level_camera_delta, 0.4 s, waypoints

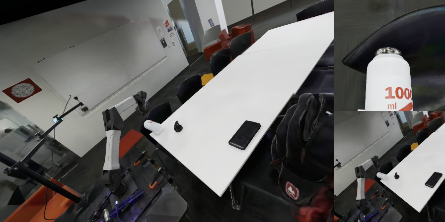R -427 442 892, -46 71 53, 76 1 65, 1. Camera 618, -24 45 86, 88 47 0

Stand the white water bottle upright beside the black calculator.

R500524500499499500551
